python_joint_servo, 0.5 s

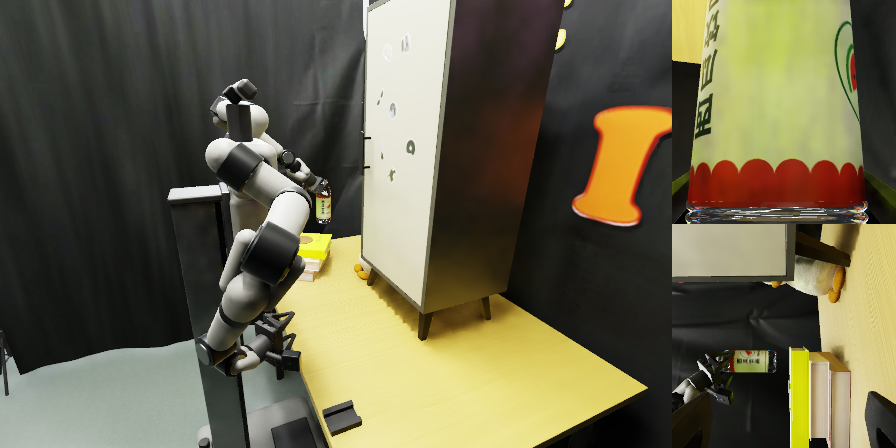R joints 37 95 -67 -118 120 -37 -89, 46 -191 130, 85 53 0, 0 0 -100, 66. L joints -60 101 -82 -113 -84 -5 -14, 373 452 294, 68 18 -71, -26 97 0, 64. Camera -110 -893 672, 35 87 -34, 93 -37 0
right.servo_j([0.648, 1.663, -1.164, -2.061, 2.091, -0.638, -1.558])
right.gripper.move(0.066)
left.servo_j([-1.042, 1.767, -1.423, -1.979, -1.470, -0.082, -0.238])
left.gripper.move(0.064)

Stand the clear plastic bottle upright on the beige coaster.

left.servo_j([-0.917, 2.047, -1.482, -2.279, -1.634, 0.053, -0.215])
left.gripper.move(0.059)
